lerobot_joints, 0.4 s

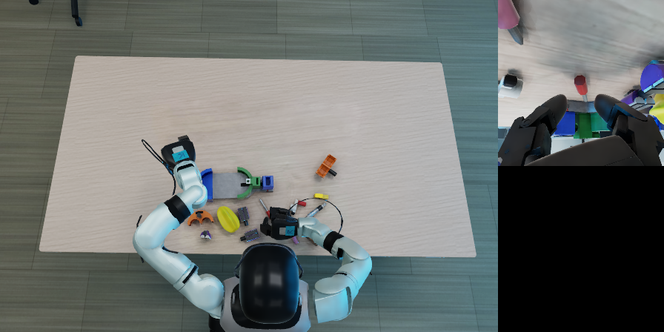R joints -42 -42 72 18 -100 3 -51, 241 -32 33, 57 30 -77, -44 90 2, 30, tips -11 63 126, -11 101 125, -47 42 56. L joints -110 72 -94 -10 -14 71 -17, 351 232 256, -1 0 -100, 98 19 -1, 94, tips 19 25 124, 20 136 130, 46 40 54. Camera 59 57 1200, 30 0 -95, 3 -100 1
{"right_j1.pos": -42.0, "right_j2.pos": -41.6, "right_j3.pos": 72.1, "right_j4.pos": 18.0, "right_j5.pos": -100.2, "right_j6.pos": 2.7, "right_j7.pos": -50.9, "right_grip.pos": 31, "right_thumb_x.pos": -11.4, "right_thumb_y.pos": 63.3, "right_thumb_z.pos": 126.4, "right_index_x.pos": -11.4, "right_index_y.pos": 101.4, "right_index_z.pos": 124.7, "right_middle_x.pos": -46.9, "right_middle_y.pos": 42.3, "right_middle_z.pos": 55.6, "left_j1.pos": -110.2, "left_j2.pos": 72.4, "left_j3.pos": -93.7, "left_j4.pos": -10.2, "left_j5.pos": -14.5, "left_j6.pos": 70.6, "left_j7.pos": -17.2, "left_grip.pos": 100, "left_thumb_x.pos": 18.7, "left_thumb_y.pos": 24.8, "left_thumb_z.pos": 124.2, "left_index_x.pos": 20.5, "left_index_y.pos": 135.6, "left_index_z.pos": 130.1, "left_middle_x.pos": 45.8, "left_middle_y.pos": 39.6, "left_middle_z.pos": 54.1}

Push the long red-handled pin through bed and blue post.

{"right_j1.pos": -42.8, "right_j2.pos": -38.0, "right_j3.pos": 73.8, "right_j4.pos": 24.8, "right_j5.pos": -100.0, "right_j6.pos": 4.7, "right_j7.pos": -53.6, "right_grip.pos": 28, "right_thumb_x.pos": -11.4, "right_thumb_y.pos": 63.2, "right_thumb_z.pos": 126.4, "right_index_x.pos": -11.5, "right_index_y.pos": 102.1, "right_index_z.pos": 124.8, "right_middle_x.pos": -46.9, "right_middle_y.pos": 42.3, "right_middle_z.pos": 55.6, "left_j1.pos": -110.2, "left_j2.pos": 72.4, "left_j3.pos": -93.7, "left_j4.pos": -10.2, "left_j5.pos": -14.5, "left_j6.pos": 70.6, "left_j7.pos": -17.2, "left_grip.pos": 100, "left_thumb_x.pos": 18.7, "left_thumb_y.pos": 24.8, "left_thumb_z.pos": 124.2, "left_index_x.pos": 20.5, "left_index_y.pos": 135.7, "left_index_z.pos": 130.1, "left_middle_x.pos": 45.8, "left_middle_y.pos": 39.6, "left_middle_z.pos": 54.1}
